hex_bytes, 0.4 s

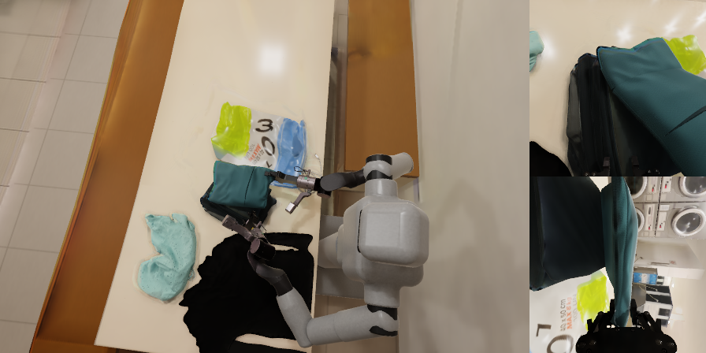R 20 1267 387, -94 22 27, -21 -98 7, 20. L -74 1341 206, -29 76 58, 55 -37 75, 32. Camera 1460, 0 96 29, 100 0 0

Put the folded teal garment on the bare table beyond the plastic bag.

7D987F828800800800FFF8008008008008008008FE
